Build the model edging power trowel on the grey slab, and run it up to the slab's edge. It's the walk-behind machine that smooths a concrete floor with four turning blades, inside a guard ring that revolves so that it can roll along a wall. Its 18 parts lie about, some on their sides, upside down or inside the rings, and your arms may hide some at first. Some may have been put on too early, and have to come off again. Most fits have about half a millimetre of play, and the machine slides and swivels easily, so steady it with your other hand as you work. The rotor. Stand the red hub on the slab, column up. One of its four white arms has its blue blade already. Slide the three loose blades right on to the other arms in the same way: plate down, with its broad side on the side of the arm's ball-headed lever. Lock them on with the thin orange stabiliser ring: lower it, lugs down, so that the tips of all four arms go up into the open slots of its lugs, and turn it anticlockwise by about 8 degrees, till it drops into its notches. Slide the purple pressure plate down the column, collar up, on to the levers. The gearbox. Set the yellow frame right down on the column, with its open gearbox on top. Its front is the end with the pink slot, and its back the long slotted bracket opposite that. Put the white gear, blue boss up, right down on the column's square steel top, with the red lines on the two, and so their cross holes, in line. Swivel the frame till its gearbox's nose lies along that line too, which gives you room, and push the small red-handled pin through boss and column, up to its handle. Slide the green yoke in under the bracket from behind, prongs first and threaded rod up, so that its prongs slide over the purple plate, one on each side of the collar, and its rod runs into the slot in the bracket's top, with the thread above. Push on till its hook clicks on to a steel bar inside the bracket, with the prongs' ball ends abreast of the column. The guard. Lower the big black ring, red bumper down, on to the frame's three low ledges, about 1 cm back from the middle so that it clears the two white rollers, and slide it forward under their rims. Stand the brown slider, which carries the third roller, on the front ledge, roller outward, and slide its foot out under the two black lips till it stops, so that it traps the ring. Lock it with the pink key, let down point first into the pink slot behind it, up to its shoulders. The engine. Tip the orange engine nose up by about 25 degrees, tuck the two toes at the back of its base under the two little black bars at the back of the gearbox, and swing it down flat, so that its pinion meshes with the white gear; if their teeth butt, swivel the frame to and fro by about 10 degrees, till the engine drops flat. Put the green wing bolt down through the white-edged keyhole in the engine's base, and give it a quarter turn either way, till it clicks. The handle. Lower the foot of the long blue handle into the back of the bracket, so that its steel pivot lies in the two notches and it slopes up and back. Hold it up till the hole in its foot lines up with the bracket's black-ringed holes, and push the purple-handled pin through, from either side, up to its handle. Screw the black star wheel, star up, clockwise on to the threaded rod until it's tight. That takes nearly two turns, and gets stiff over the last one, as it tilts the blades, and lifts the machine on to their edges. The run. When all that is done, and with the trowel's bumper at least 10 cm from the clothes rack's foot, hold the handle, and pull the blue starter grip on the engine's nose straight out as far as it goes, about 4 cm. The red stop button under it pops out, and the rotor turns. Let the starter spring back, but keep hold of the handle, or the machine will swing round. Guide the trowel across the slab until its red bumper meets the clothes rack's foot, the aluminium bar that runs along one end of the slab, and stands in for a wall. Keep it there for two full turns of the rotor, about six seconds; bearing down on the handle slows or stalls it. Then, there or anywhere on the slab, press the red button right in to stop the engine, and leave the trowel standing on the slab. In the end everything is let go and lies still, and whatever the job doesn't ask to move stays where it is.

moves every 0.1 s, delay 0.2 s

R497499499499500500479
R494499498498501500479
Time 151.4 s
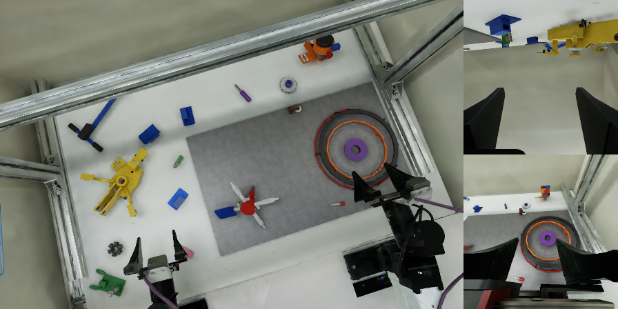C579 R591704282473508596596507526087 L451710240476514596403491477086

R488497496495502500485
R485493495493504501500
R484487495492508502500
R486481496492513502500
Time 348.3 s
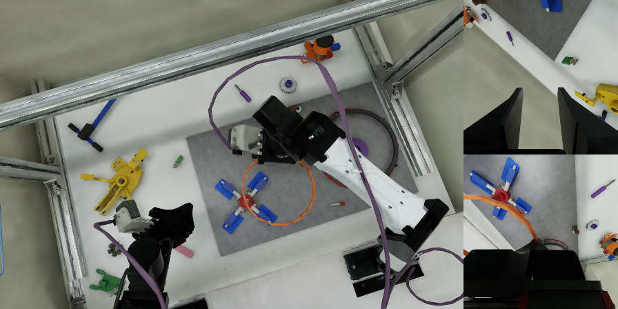C579 R527698289473596503506499600004 L470691257505557582434563460043

R466550495
R472545497
R473547495
R476545496
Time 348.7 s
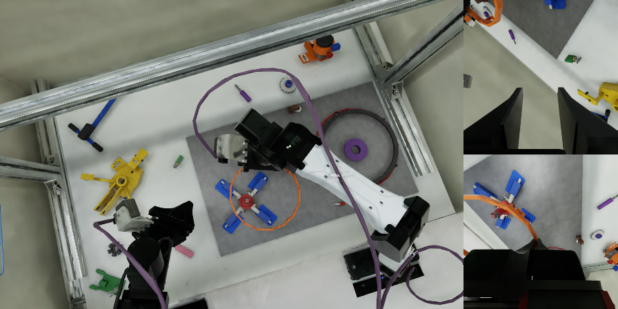C579 R519706285473596502505499600004 L470690257505556583434564461043

R477545497
R483540500
R486539500
R489536501
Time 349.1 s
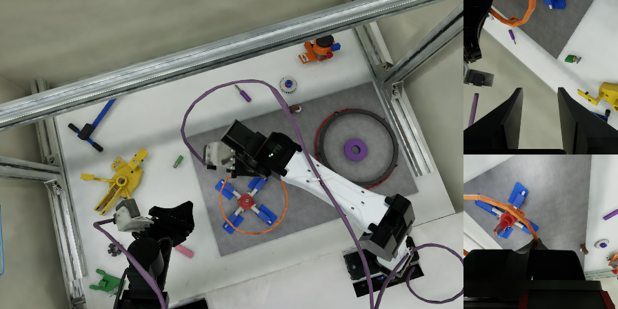C579 R513713283473596502505499600004 L470690257505556583434564461043

R492533502
R494535501
R495535501
R496535501
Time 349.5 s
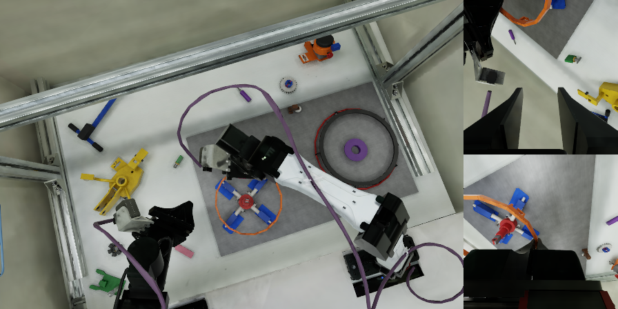C579 R510716283472596502506499600004 L470690257505556583434564461043

R497533501
R497533501
R497533501
R497534501
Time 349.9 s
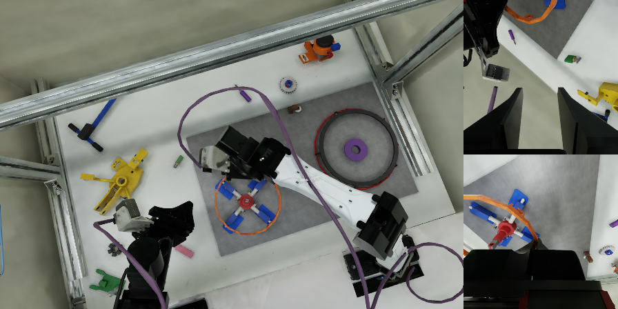C579 R510720283472596502506499600004 L470690257505556583434564461043

R498532501
R498529501
R498526501
R498525501
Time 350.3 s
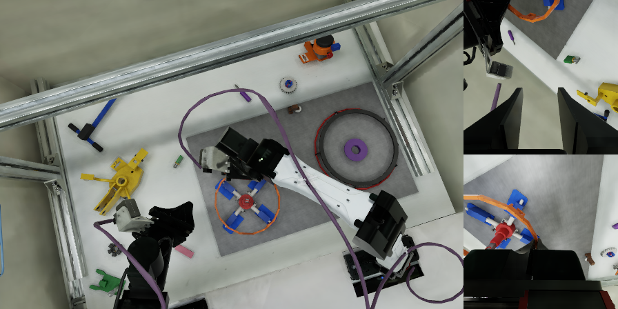C579 R510722283472596503506499600004 L470690257505556582434564461043

R498525500
R499525500
R500523500
R500515499
